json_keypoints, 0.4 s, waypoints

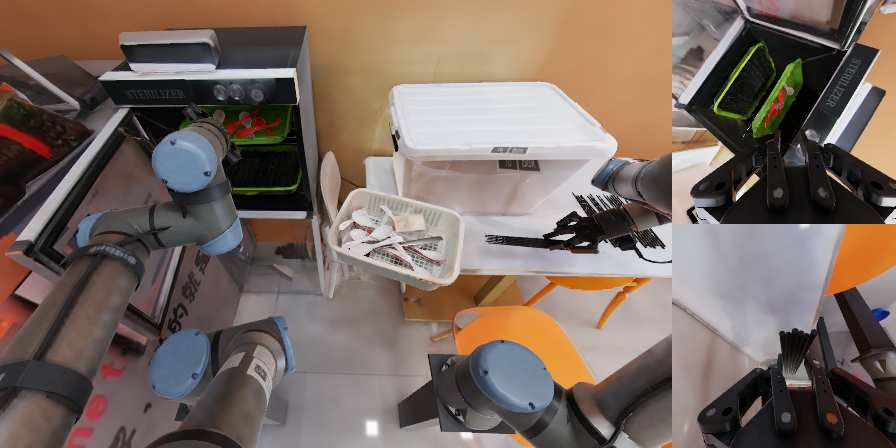R 380 -617 94, 6 71 -70, -100 9 0, 36. L 446 293 424, 89 26 -37, 19 54 82, 31. Camera -113 -5 760, 64 4 -77, 3 -100 -2
{"right": {"points": [372.4, -701.6, 178.7, 407.9, -619.2, 94.3, 352.4, -614.3, 94.1]}, "left": {"points": [339.7, 261.8, 468.6, 451.3, 307.0, 444.7, 441.6, 279.3, 402.5]}}

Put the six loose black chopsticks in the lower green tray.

{"right": {"points": [367.9, -699.2, 186.4, 385.7, -615.2, 102.0, 365.7, -613.4, 101.9]}, "left": {"points": [339.5, 261.6, 468.7, 451.1, 306.8, 444.9, 441.4, 279.0, 402.6]}}
